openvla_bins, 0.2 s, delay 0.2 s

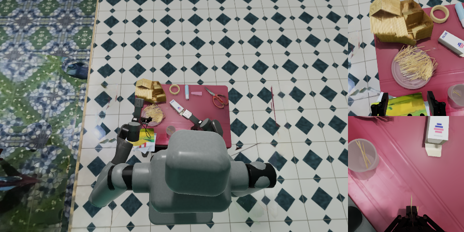R 121 81 1324, -28 9 96, 65 -72 25, 1. L -186 9 1218, 8 -26 96, 99 14 -4, 70. Camera 1344, 0 -32 -95

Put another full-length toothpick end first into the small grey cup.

102 125 121 149 102 137 0 128 128 128 128 128 128 255
